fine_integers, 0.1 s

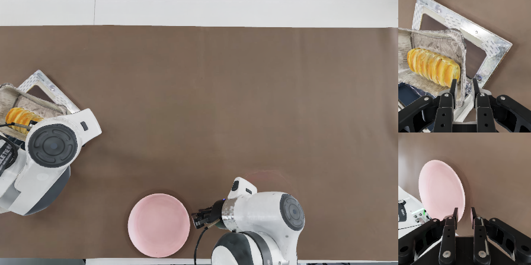R 291 1 80, -18 54 -82, 27 -77 -57, 26. L 530 388 171, 16 46 -87, -27 -83 -49, 24. Camera 451 -3 874, 11 1 -99, 0 -100 0
29082,129,7963,-25009,-4216,1277,2606,53021,38812,17115,-26011,4163,-1135,2408

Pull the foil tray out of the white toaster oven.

28766,1209,6326,-25011,-4218,1296,2600,53492,39780,15086,-26020,4169,-1112,2420
